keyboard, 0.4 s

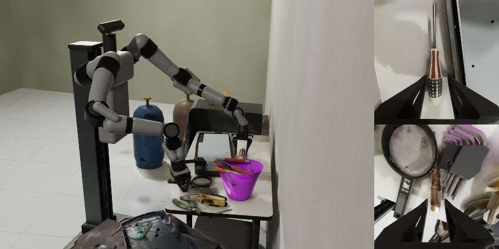R -16 816 1493, 17 98 5, 28 0 -96, 36. L 260 816 1837, -8 94 -33, -97 0 23, 45. Camera 833, 0 34 94, 100 0 0

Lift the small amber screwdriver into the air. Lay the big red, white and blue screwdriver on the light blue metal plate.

R> f1 x36 L> d1 f1 w1 x45
